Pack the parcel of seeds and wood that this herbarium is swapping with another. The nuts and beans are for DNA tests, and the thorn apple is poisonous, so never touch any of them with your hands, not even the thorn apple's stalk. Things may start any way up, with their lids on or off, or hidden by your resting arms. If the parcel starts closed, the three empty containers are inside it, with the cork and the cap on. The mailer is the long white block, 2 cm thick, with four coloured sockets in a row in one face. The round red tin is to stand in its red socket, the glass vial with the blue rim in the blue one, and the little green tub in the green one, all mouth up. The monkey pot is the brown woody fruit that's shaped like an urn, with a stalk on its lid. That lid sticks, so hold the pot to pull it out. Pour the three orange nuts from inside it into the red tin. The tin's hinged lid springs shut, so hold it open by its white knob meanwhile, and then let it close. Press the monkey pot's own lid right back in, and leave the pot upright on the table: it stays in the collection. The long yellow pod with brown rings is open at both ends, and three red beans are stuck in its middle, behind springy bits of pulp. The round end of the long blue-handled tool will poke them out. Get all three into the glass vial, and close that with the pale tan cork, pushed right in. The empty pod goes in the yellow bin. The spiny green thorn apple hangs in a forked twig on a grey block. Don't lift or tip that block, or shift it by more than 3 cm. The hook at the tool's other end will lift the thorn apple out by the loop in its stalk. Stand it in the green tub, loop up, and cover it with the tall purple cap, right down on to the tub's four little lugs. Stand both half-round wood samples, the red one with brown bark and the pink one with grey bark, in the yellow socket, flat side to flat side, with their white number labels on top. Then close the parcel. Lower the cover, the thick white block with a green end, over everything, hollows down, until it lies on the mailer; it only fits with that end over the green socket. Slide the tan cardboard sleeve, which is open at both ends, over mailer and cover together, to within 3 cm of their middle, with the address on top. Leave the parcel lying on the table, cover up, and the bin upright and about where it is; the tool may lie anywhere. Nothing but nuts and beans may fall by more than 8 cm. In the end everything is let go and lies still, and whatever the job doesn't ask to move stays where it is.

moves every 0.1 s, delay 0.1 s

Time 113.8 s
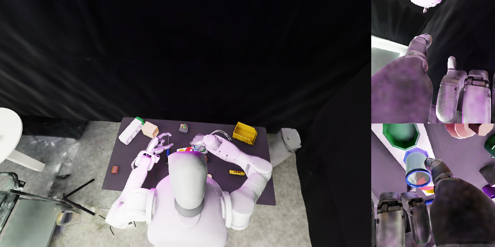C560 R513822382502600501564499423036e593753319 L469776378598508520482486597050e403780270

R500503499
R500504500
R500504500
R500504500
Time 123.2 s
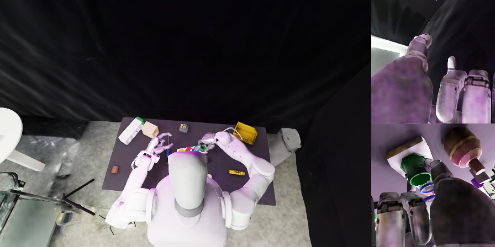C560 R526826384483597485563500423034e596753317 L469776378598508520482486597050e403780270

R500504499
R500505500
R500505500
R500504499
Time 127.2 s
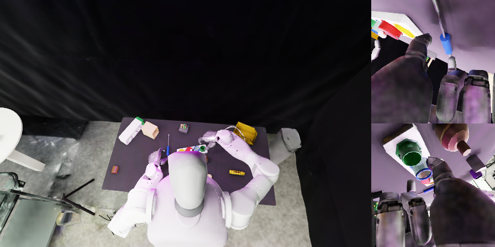C560 R526817384480597485559500419042e599748316 L456828374546580538442495581050e407782261

hold
L500506500
L501512500
L502511500
L501508500e511505496
L501508500e512505495
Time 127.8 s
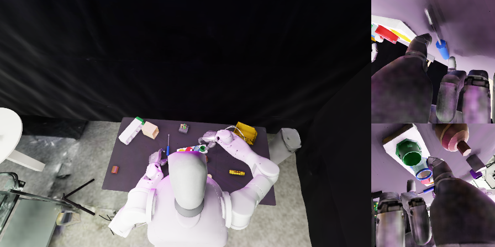C560 R526817384480597485559500419042e599748316 L456832374546580538441495581051e408782261

L497505499499502500500
L493501500499503502500
L489500501498504503500
L488500501498505504500
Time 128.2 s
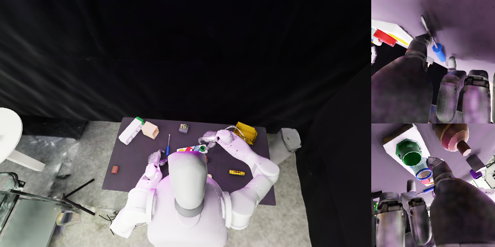C560 R526817384480597485559500419042e599748316 L453834374545582535445495583051e408783261

L487499503498506505500
L487499504497507506500e491496506
L491499503498504504500e496498504
L492500504498504504500
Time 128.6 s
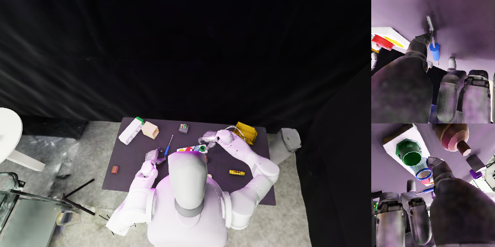C560 R526817384480597485559500419042e599748316 L449833375542586529451494587051e405781263

L490500506497506506500
L492499505498505504500
L493499506498505504500
L491500508498506505500
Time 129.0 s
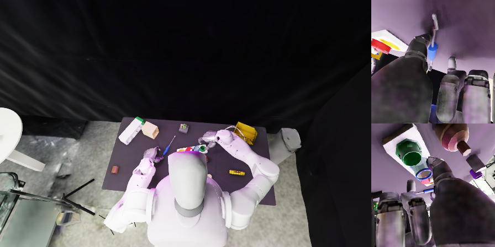C560 R526817384480597485559500419042e599748316 L445833377538589523458494591051e402779267

L493499507499505504500
L494500507498505505500
L492500510498506506500
L493498508499504504500
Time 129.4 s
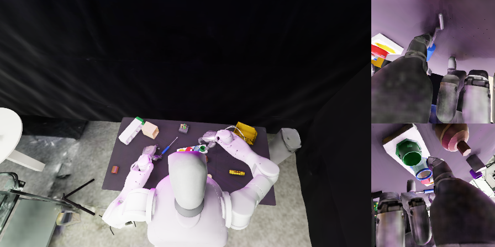C560 R526817384480597485559500419042e599748316 L442833380533593518466494594051e399778272

L495499508499505504500
L495500511498506506500e490492520
L496499510499505505500e490491518
L496499511499505505500
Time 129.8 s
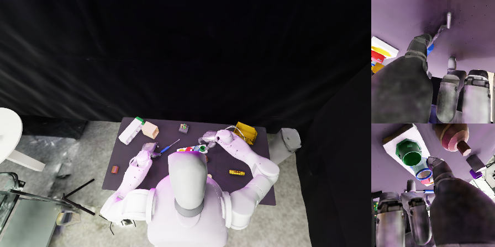C560 R526817384480597485559500419042e599748316 L440833384528595514473494596051e396776278

L497500512499506505500
L497498511500504504500
L499494503
L500490498e490491503
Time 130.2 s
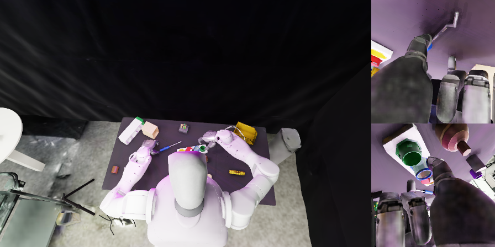C560 R526817384480597485559500419042e599748316 L438832388523597511480493598051e395774284

L505492498499500501500e492492505
L510495499
L513496498498501501500
L514496498
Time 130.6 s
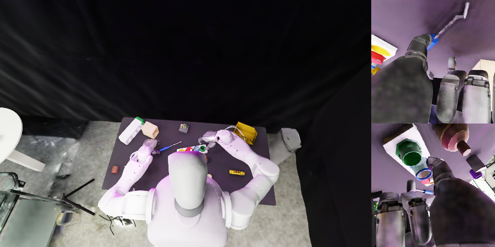C560 R526817384480597485559500419042e599748316 L441829387521597510480494598051e393773285

L514495499499500501500
L512496498
L511498499499500501500
L510500499
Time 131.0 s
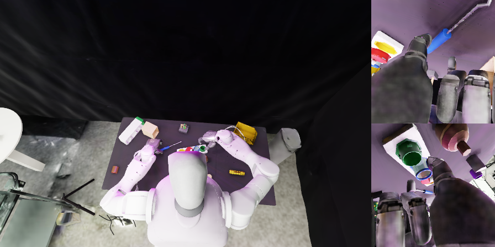C560 R526817384480597485559500419042e599748316 L447828387520598508480496598051e396774287

L510500500499501501500
L509500500
L508500500
L507501500
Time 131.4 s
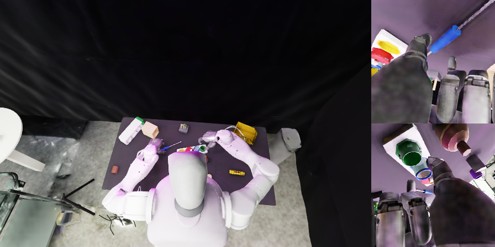C560 R526817384480597485559500419042e599748316 L450828387519598507481497598051e397775288

L507500500499500501500
L506500499
L506500500
L505500500
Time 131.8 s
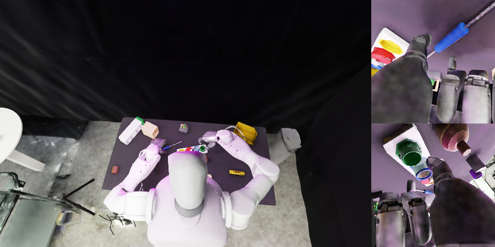C560 R526817384480597485559500419042e599748316 L453828387518598506481497598051e399776289

L504500500
L504500499499500501500
L504500499
L504500500
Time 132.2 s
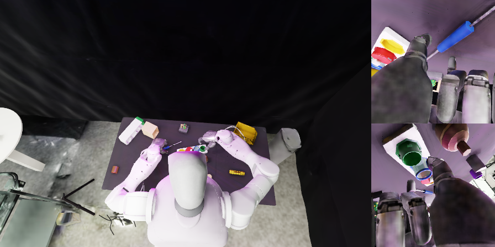C560 R526817384480597485559500419042e599748316 L455828386518598505481498598051e400777289

L504500500
L504500500
L504501500
L504501500499500501500
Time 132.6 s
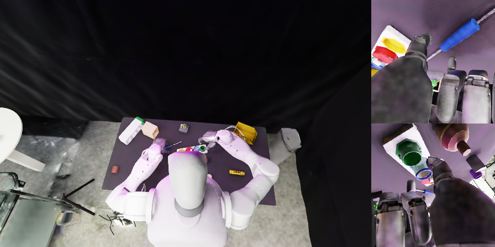C560 R526817384480597485559500419042e599748316 L457828387517598505481498598051e401778290

L504500500
L504500500
L503500500
hold
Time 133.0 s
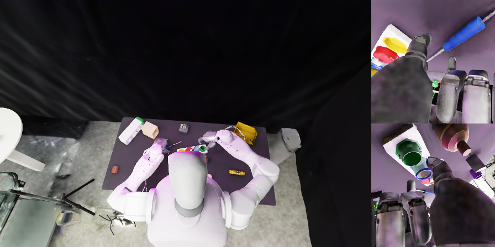C560 R526817384480597485559500419042e599748316 L458828387517598504481499598051e402778291

hold
hold
hold
L498501500501499500474
L497501501501497500474
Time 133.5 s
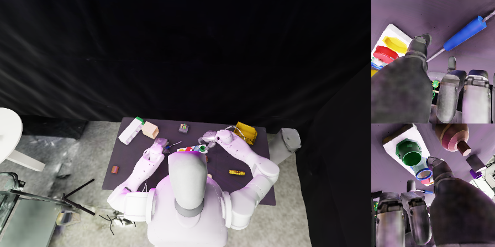C560 R526817384480597485559500419042e599748316 L458828387517598505481499598045e402778291

L497501502501495500489
L497500503502495500500
L497500502502496500500
L497501502501496500500
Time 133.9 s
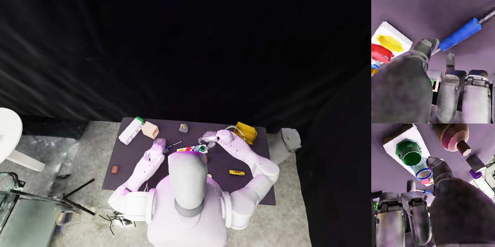C560 R526817384480597485559500419042e599748316 L457828387516598508475496597025e403779289

L498501501501497500500e507506495
L498501501501497500500e508507494
L499501501501496499500
L498501502502496500500
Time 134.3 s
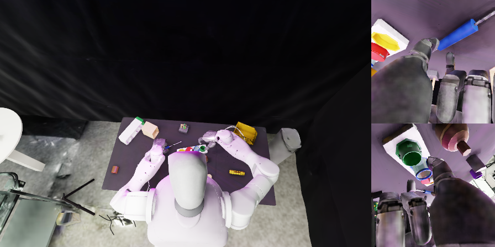C560 R526817384480597485559500419042e599748316 L456828388515598510470495595025e406781288

L497502502502496500500
L497502502501496500500
L498501501501497500500
L499502501
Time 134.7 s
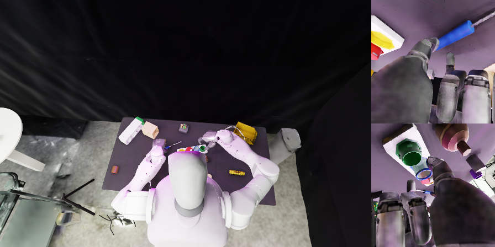C560 R526817384480597485559500419042e599748316 L455829389515598513464493593025e407782287

L500504500
L501504500e505503497
L501503500e505503497
L501504500
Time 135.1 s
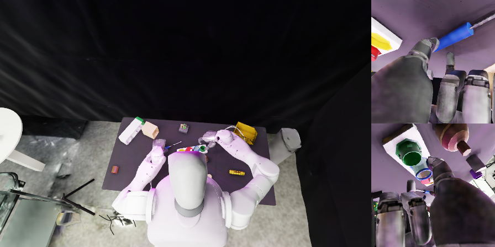C560 R526817384480597485559500419042e599748316 L454830389514598514463492593025e408783286

L500503500
L500503500
L500504500
L501504500
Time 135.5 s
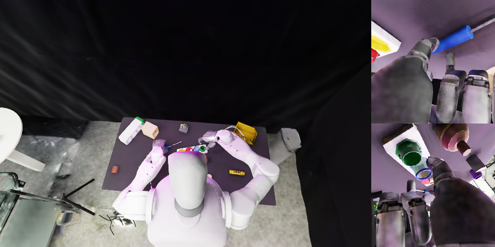C560 R526817384480597485559500419042e599748316 L454832389514598514463492593025e409783286

L501503500
L501504500
L500503500
L500502500
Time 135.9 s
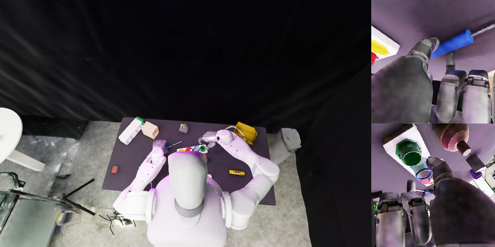C560 R526817384480597485559500419042e599748316 L454833389514598514463492593025e409784286

hold
L501501500
L501502500
L500500500
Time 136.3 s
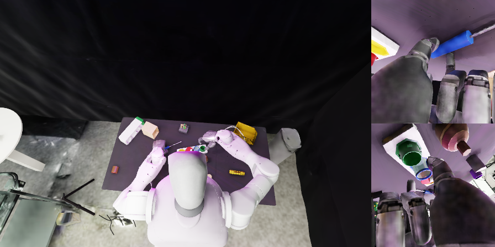C560 R526817384480597485559500419042e599748316 L454834389514598514463492593025e409784286

hold
hold
hold
L501502500500500500474
L500503500500500500474
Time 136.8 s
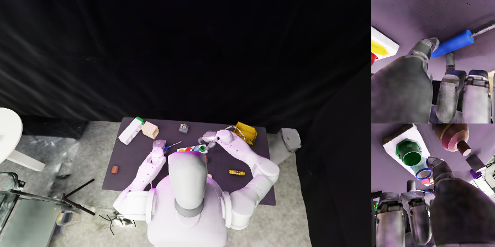C560 R526817384480597485559500419042e599748316 L454834389514598514463492593020e409783286

L500478500500505500489
L500454500500510500489
L499445502501511500489
L499448500500511500490
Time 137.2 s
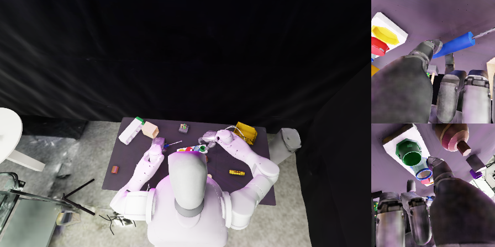C560 R526817384480597485559500419042e599748316 L455822389516598512472492596014e405781287

L499471501500506500490
L499493501
hold
hold
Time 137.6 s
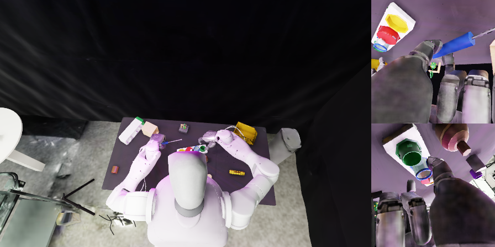C560 R526817384480597485559500419042e599749316 L454811389517598511480492598014e401778289

hold
R499500499e500501499
R494500495499501502500e500506496
R488500490498502505500e501513491
R484500485498503508500e502519485
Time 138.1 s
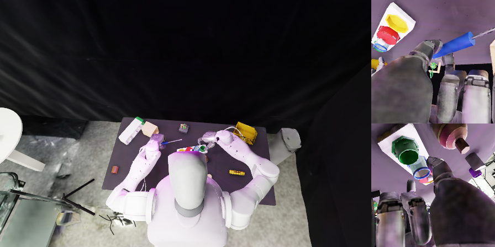C560 R523816382476596484558501419042e600752313 L454811389517598511480492598014e401778289

R484498482497504509500e503522480
R487496481497506510500e503524475
R491494482497508510500e503524471
R498494483497509508500e503523468
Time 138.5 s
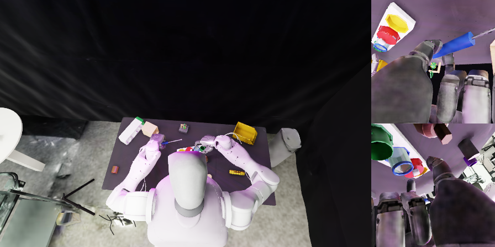C560 R517815375462591482552505415042e601760305 L454811389517598511480492598014e401778289

R504493484498509507500e503520466
R510493486498510506500e504516465
R515494487498510504500e504513465
R518495488499510502500e503509467
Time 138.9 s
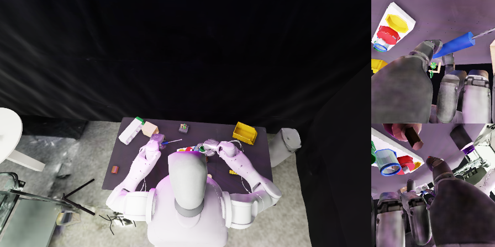C560 R519811369451586486539507408042e602768291 L454811389517598511480492598014e401778289

R519496490499509501500e503506471
R517496492499507500500e502503476
R514497494499505500500e502502482
R509499496500503500500e501501489
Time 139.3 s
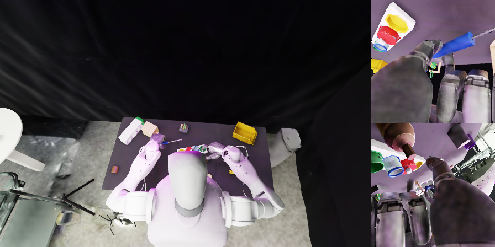C560 R526809365448585491528506404042e604770280 L454811389517598511480492598014e401778289

R504500499e501500496
R501500500
hold
hold
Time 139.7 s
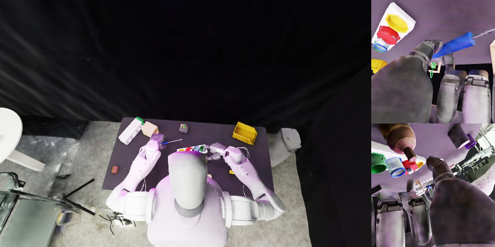C560 R528809364448585492526506404042e604770277 L454811389517598511480492598014e401778289

hold
R502501500500501500500e500501498
R507505498499503499500e500501492
R515509495499505499500e500502484
R522512491499508498500e500502476
R529515487499510497500e500500470
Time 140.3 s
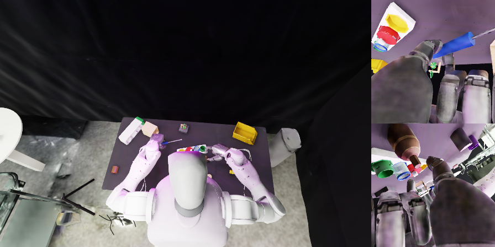C560 R532812363448585494520505402042e604771273 L454811389517598511480492598014e401778289

R536518484499510496500e500498466
R541520481498511494500e500495464
R544519478498511493500e500491463
R547518475498511491500e500487463
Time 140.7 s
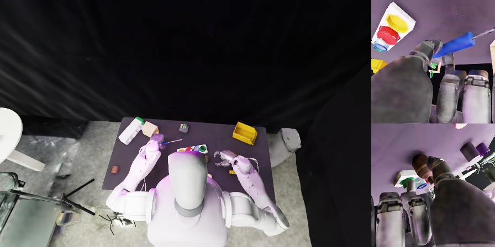C560 R548819356454589500504503400042e604769258 L454811389517598511480492598014e401778289

R548516473497510490500e500485465
R545513473497509490500e500483469
R541509475498507490500e501482473
R534506478498505491500e501484479
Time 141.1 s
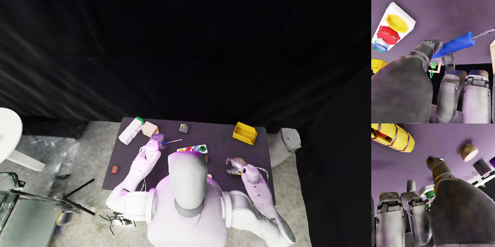C560 R568825346468595503490500400042e604763245 L454811389517598511480492598014e401778289

R526503484499504494500e500487485
R515502490499502496500e500492492
R505501496e500497497
hold
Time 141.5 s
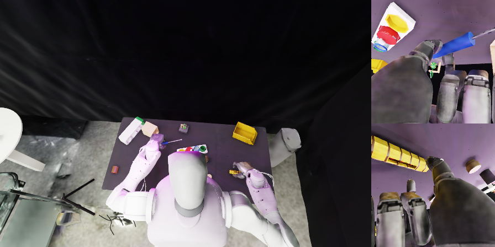C560 R577827340476597503486499401042e604758239 L454811389517598511480492598014e401778289

hold
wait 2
R501506501e500502502
R501518501e499506505
R499520501e499506505
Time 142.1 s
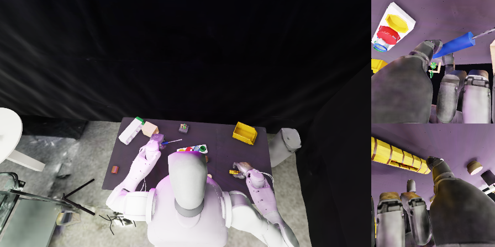C560 R578829340477597502486499401042e604759239 L454811389517598511480492598014e401778289

R499509500e499503502
hold
hold
hold
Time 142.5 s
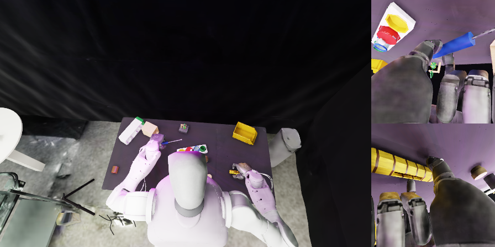C560 R578833340476597502486499401042e604760240 L454811389517598511480492598014e401778289

hold
R500500500500500500464
R500500500500500500464
R500500500500500500489
R500500500500500500491
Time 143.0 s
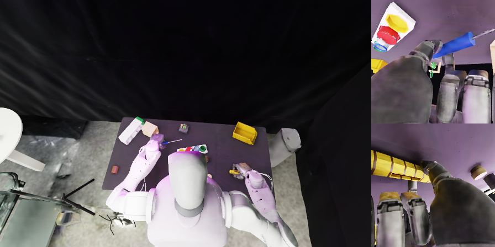C560 R577833340476597502486499401020e604760240 L454811389517598511480492598014e401778289

R500500500500500500491
R500500500500500500491
R500480506
R500460513
R501456522
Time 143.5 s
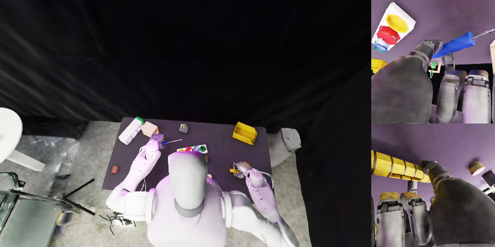C560 R577827342476597502486499401020e605760241 L454811389517598511480492598014e401778289

R501459527
R501458530
R501458530
R501458530
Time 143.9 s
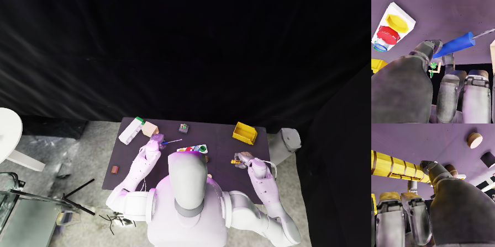C560 R577809353476597502486499401020e609759249 L454811389517598511480492598014e401778289

R501458529
R501476517
R500493505
hold
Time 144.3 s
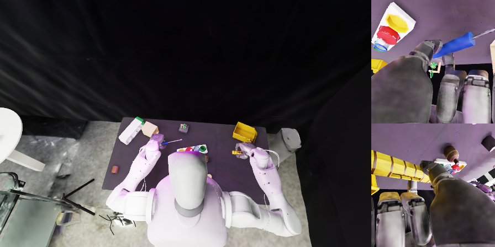C560 R577796362476597502486499401020e612757258 L454811389517598511480492598014e401778289

hold
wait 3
R498502501500501502490e499502500
R492505505500503508490e496507502
R484509511499505514490e493514506
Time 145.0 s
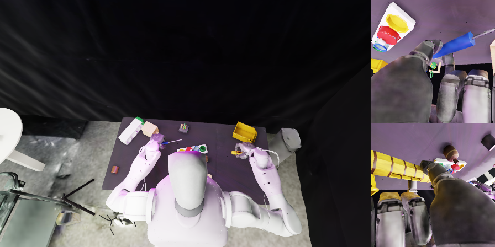C560 R576796363473596502485498401020e612759259 L454811389517598511480492598014e401778289

R475512516499507520490e489520511
R466513522498508525490e486525516
R456514526496508528490e483527523
R448511530495508529490e480527529
